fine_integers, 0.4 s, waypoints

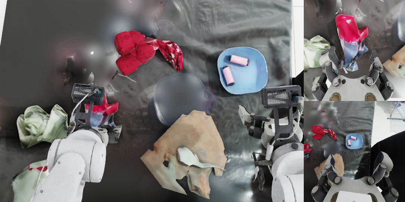R 458 -247 184, 81 12 -57, 15 -99 0, 121. L 412 131 32, 44 -1 -90, -4 -100 0, 96. Camera 224 -12 1129, 23 1 -97, 6 -100 0
45798,-24717,18437,-27202,-2042,-14146,12060,41184,13062,3163,30559,-569,7003,9550

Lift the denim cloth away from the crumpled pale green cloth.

45798,-24717,18437,-27202,-2042,-14146,12060,41394,13074,2075,30555,-552,7007,4160
